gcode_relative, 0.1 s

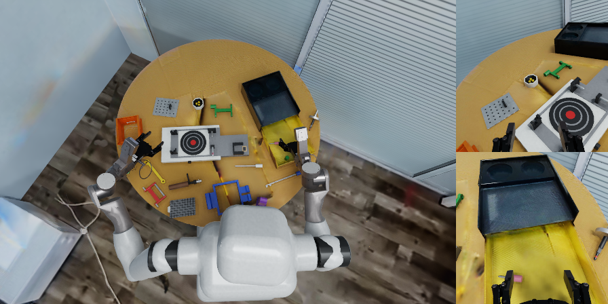R 461 -236 97, 79 11 -61, 15 -99 1, 70. L 435 340 206, 76 -54 -36, -62 -77 -15, 59. Camera 38 52 1227, 31 -1 -95, -2 -100 0

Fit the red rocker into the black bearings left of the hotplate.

T2 G91 G1 X-5.7 Y0.8 Z-6.4 A1.6 B0.6 C-3.7 S53.6
